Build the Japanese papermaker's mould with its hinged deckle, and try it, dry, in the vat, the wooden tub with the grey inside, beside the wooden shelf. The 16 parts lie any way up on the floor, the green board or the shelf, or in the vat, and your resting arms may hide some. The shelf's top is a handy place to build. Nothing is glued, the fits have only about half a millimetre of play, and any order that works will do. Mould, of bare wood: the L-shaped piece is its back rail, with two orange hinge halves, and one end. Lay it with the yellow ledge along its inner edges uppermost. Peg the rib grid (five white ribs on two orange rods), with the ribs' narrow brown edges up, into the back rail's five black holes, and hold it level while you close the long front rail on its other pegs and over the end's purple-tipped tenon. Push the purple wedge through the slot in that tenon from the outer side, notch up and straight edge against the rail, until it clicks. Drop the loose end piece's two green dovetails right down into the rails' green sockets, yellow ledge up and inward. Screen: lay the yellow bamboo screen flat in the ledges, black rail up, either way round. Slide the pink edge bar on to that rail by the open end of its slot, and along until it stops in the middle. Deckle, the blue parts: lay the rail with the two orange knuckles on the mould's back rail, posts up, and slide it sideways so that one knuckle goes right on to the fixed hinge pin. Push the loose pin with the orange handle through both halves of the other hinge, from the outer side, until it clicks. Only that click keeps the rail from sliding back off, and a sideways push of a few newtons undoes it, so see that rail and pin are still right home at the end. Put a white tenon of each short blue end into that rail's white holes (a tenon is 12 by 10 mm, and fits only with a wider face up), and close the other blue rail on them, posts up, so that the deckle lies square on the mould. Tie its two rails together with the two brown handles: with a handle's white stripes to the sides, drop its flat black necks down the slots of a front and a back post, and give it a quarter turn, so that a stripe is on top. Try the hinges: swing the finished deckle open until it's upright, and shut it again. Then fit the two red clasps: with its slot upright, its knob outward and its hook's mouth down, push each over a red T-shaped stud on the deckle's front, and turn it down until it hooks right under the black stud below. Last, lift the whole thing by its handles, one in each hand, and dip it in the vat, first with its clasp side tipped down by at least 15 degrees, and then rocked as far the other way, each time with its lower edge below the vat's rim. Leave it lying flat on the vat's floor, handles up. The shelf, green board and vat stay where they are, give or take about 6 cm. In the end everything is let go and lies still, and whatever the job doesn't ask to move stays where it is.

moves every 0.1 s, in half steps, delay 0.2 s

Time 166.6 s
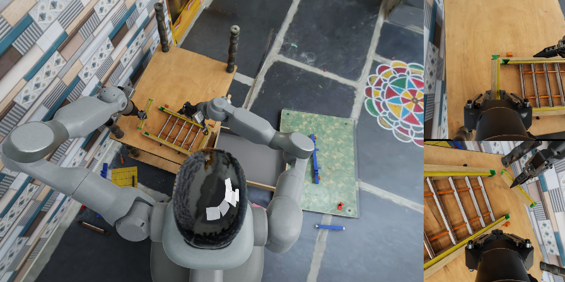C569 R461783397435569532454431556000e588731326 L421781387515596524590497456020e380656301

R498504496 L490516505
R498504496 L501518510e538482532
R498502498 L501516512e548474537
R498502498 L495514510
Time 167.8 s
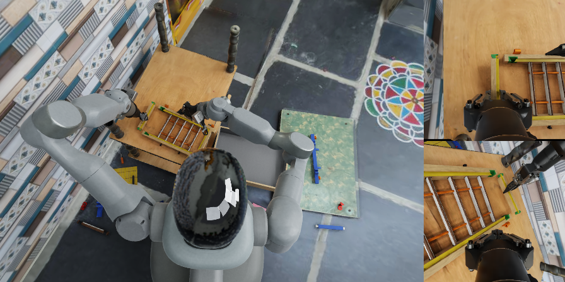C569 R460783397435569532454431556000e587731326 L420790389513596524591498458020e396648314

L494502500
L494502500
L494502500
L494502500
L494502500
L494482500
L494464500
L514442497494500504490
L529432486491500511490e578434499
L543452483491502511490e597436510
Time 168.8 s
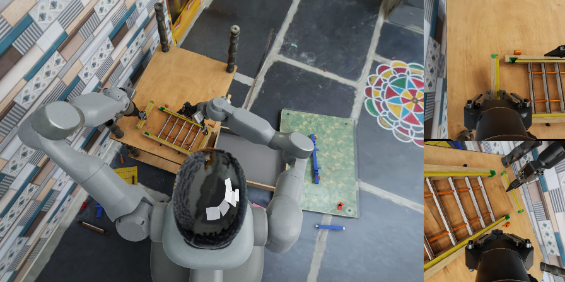C569 R460783397435569531454431556000e587731326 L420786388512597522591498459020e398646313

L539482475491502511490
L530500472493500508490
L529498480494502506490e569476514
L517498489496502504490e571478514
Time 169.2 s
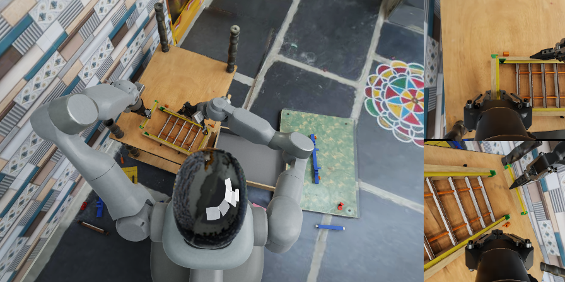C569 R460783397435569531454431556000e587731326 L428779384505599515591502459020e414636315

L504506498
L498516496
L502516498e527502514
L502514498e531502514
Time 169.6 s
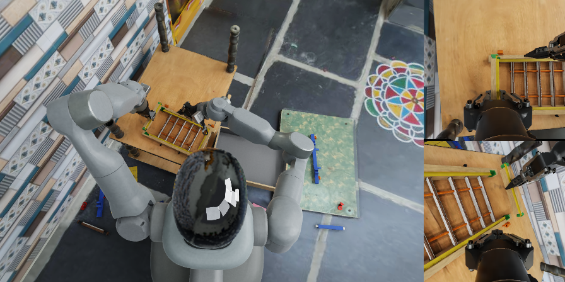C569 R460783397435569531454431556000e587731326 L430780383503599514591503458020e422634317

L500514498
L500514498
L502510500
L502504502
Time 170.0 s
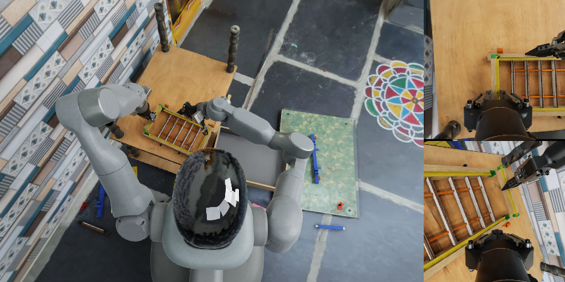C569 R460783397435569531454431556000e587731326 L430783382503599513591503458020e425634319

hold
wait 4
R502506500 L500504502498500500490
R502512500 L502508502496500498490
R502510502 L502506500
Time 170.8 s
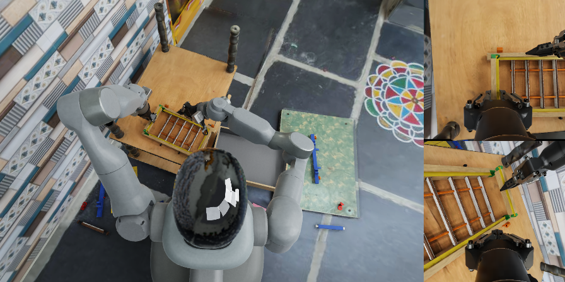C569 R460783397435569531453431556000e587732326 L430784382503599513591503458020e425635320

R504508504 L500504500
R504510504 L500508500496500498490
R504510502 L500506500e513506509
R504506504 Le516500505
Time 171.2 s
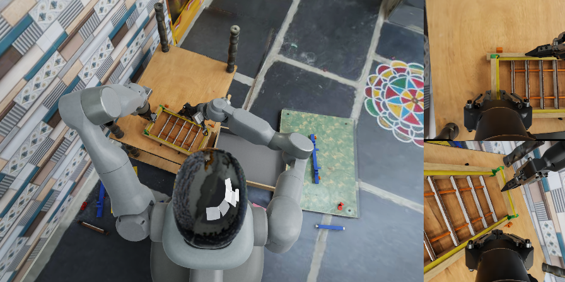C569 R460785396435569531453431556000e587732326 L431785382504599511591501458020e426636321

R504504506
R504506504
R504508502
R504506502
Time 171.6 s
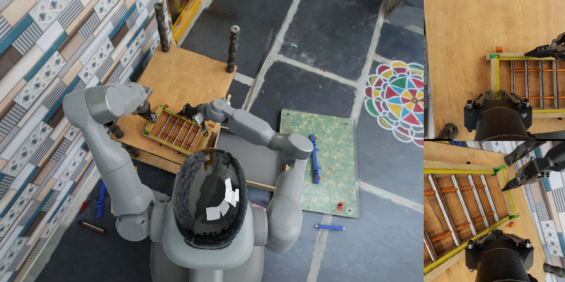C569 R461787396435569531453431556000e587733325 L431785382504599510591501458020e427637322

R504504502
R504504502
R504504502
R504504502
R504504502
R504504502
R504504502
R504504502
R504504502 L502500500
R504504502 L502500500502500498490
R504504502 L502504500
R504504502 L500506496
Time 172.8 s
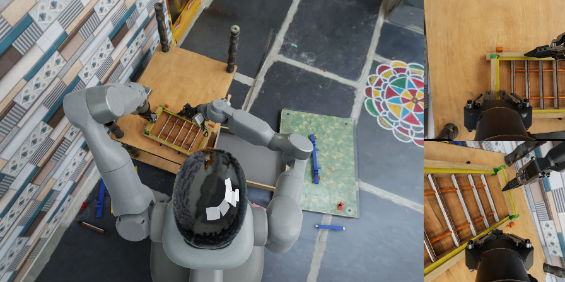C569 R460787397435569531454431555000e587733325 L431785383505599511591500458020e427637322

R504504502 L500508496
R504504502 L500510496
R504504502 L500512496
R504504502 L500514496
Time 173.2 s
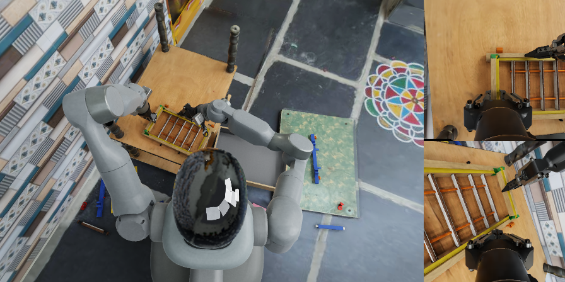C569 R460787397435569531454431555000e587733325 L431786383505599511591500458020e427637323

R504504502 L500516496
R504504502 L500500500
R504504502 L500500500
R504504502
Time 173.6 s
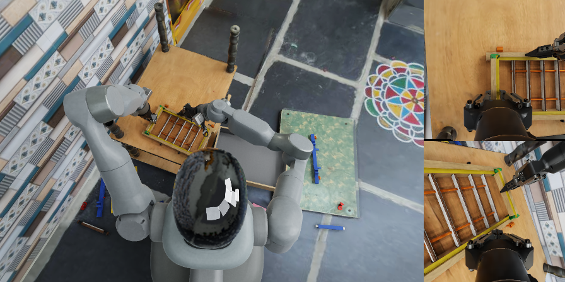C569 R460787397435569531454431555000e587733325 L431788383505599511591500458020e427638323

R504504502
R504504502
R504504502 L500502500498500502490
R504504502 L500504498494500502490
R504504502 L502504498492502505490
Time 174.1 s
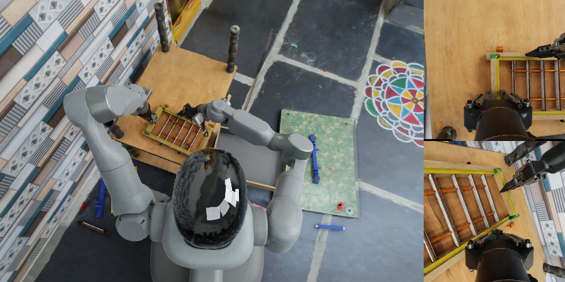C569 R460787397435569531454431555000e587733325 L431788383505599511591500458020e427638324

R504504502 L502504500492502505490
R504504502 L502504500492502503490
R504504502 L500504500492500503490
R504504502 L500506500
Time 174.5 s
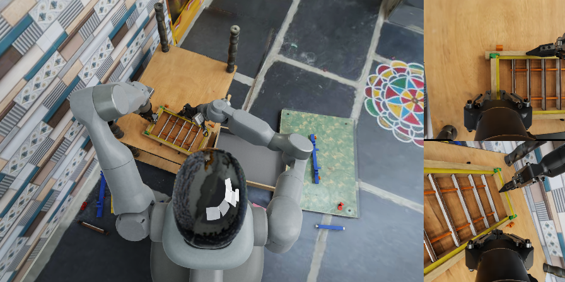C569 R460787397435569531454431555000e587733325 L431789382502600505590500457020e430640326

R504504502 L500508500e517504509
R504504502 L500510500e514506507
R504504502 L500510500
R504504502 L500512500
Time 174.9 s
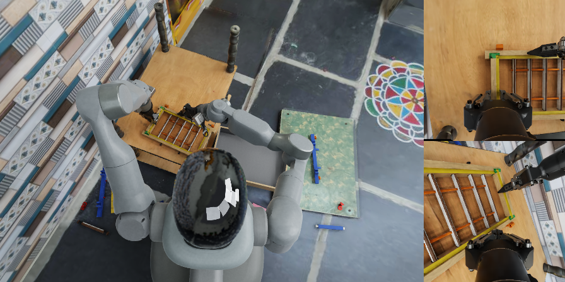C569 R460787397435569531454431555000e587733325 L431790382501600503590500457020e432641328

R504504502 L500512500
R504504502 L500510500
R504504502 L500510500
R504504502 L500508500
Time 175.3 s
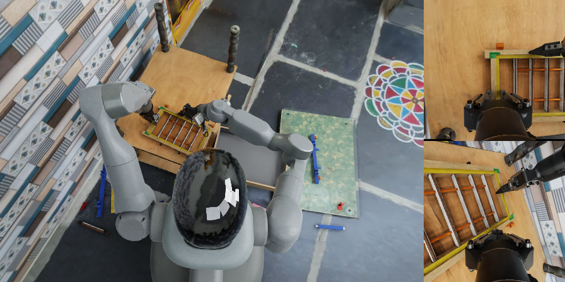C569 R460787397435569531454431555000e588733325 L431792382501600503590500457020e432642329

R504504502 L500500500
R504504502
R504504502
R504504502
R508480499 L500500498
R512458497 L500498498
R536454502504500496500 L500498498500500500514
R556462504508498494500 L500498498500500500514
R562478504506498494500 L500500498500500500512
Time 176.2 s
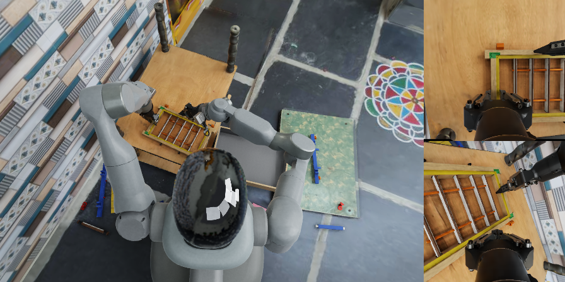C569 R464783396436570531452432556000e591731325 L431792382501600503590500457021e432642329

R563486506506498494540 L500484498
R567492506507498492540 L498470498
R572496505507498492534e540496473 L498462498
R544496503504498496515e525502482 L500478496
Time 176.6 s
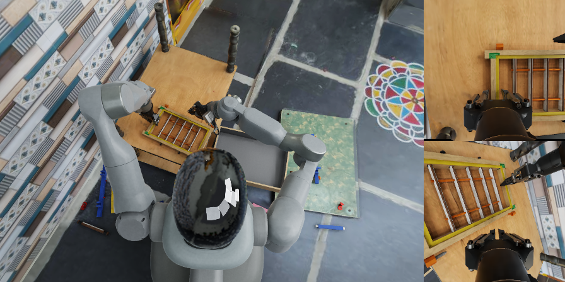C569 R478782397440573534448433553027e598728322 L431789383502600503590500457033e432641327

R542496503504498496500 L491476481498498500500
R554498501505498492500 L484468463496496500500
R572500501507498490500 L477460457496494500500
R544496499504498494500 L488478471
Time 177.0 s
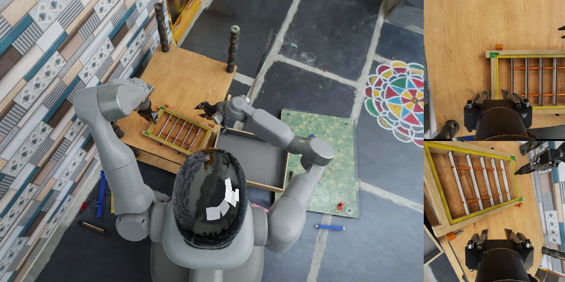C569 R490783398444575535443435550042e605726318 L429783380501600502591500458033e432637323

R544498499504498494500 L481492461494494500500
R554502497505498492500 L470498442492490503500e503484482
R570506498505498490500e534500466 L461498430492488503500e503482478
R542500497504498496500e521504477 L479500453494494500500
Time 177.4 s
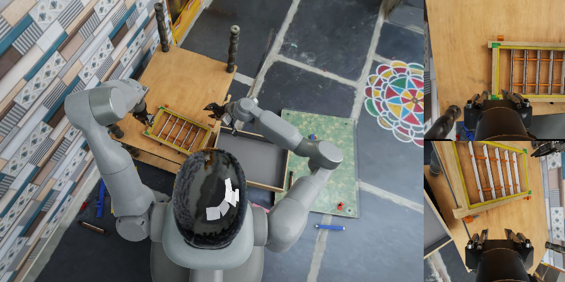C569 R499785397448577536439437548042e610725314 L426780373501600500592499461033e430633319

R540502497504500496500 L481506453494494500500
R552506497505498492500 L474512442494492500500
R566514494505498490500 L467518430492490501500
R542506495504498494500 L481512453496494498500
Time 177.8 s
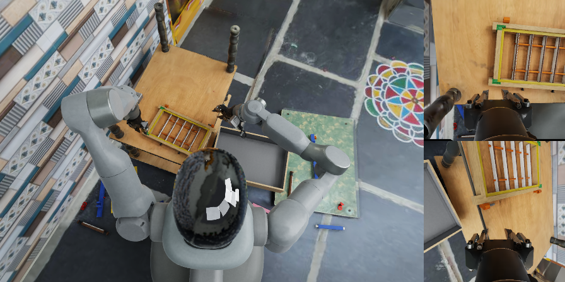C569 R512788397453580538434440545042e616724308 L420780361500600495595499467033e430630316

R540512495504498494500 L483514457496494498500
R548520495505496492500 L476522445496492500500e498500500
R562528494505496490500 L472528434496490500500e496502502
R538514496502498494500e513508479 L481520451496494500500
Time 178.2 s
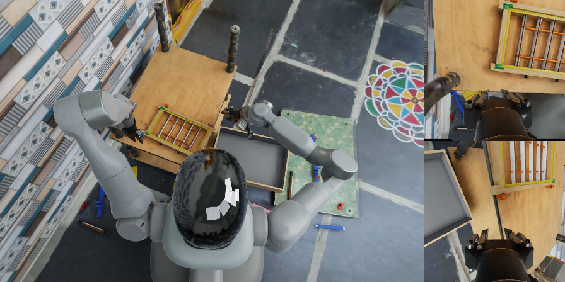C569 R521791396457581539430442543042e619723304 L416783353501600493596497472033e427630315

R538514496501498492500e511510481 L485528457496494500500
R548516499505498490500 L483544455498494500500
R562524498505498490500 L480554441496492498500
R534514496504498494500 L487532461496494500500
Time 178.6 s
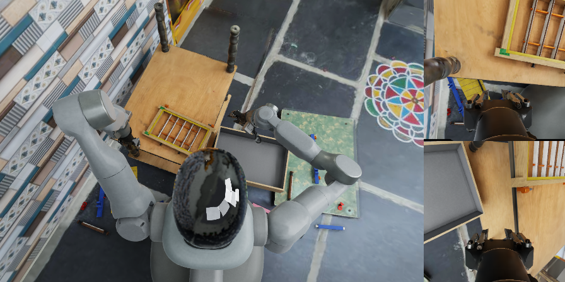C569 R532797395463584540426447541042e623724300 L412789344501600491597497476033e425631316

R538516496504498494500 L492538470498494500500
R548520495503496492500 L492556474500494500500
R564530492503498488500 L491568460498492500500
R540516497503498492500 L494542476
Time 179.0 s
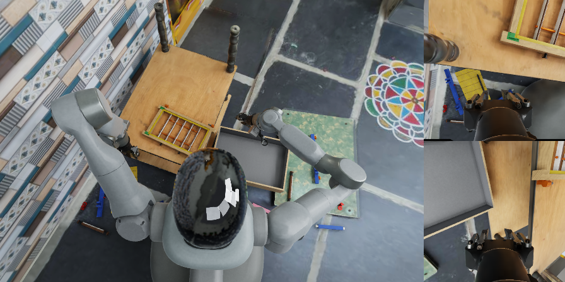C569 R543803394468585542421452538042e626723295 L408799336501600491598497481033e420637320

R538514496502498494500 L496542476500496498500
R550518497503498492500 L493556478502494500500
R566526494503498488500e512504471 L488568467500492500500
R540516495501498492500e507508480 L493542482e464536508
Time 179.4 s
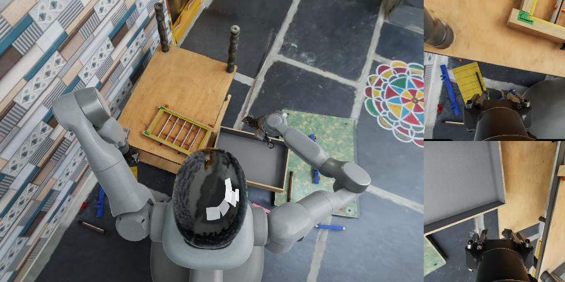C569 R552807393473586543418456536042e628722291 L407808332501600491599497484033e416644324

R538510500504498494500 L487542483500494500500e458538505
R550514499505496492500 L483556487502492500500
R566524492503498490500 L479568477502490500500
R542514495502500494500 L485542489502494502500
